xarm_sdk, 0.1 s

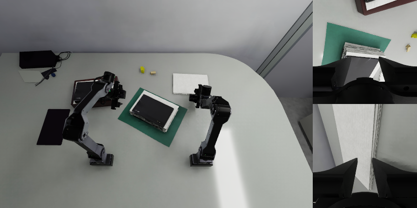R 466 -307 51, 76 10 -64, -64 2 -76, 28. L 343 187 169, 32 -28 -91, 93 -9 36, 64. Camera -198 -16 1028, 50 -1 -86, 0 -100 1
right.set_servo_cartesian([466.1, -307.3, 51.2, -129.9, 4.7, -86.2])
right.set_gripper_position(274)
left.set_servo_cartesian([343.2, 187.1, 169.3, 158.6, 13.5, 79.0])
left.set_gripper_position(618)

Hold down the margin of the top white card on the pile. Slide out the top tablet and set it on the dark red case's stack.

right.set_servo_cartesian([432.1, -283.6, 96.0, -130.5, 4.7, -85.1])
right.set_gripper_position(198)
left.set_servo_cartesian([351.3, 111.5, 162.4, 168.1, 20.0, 73.2])
left.set_gripper_position(718)
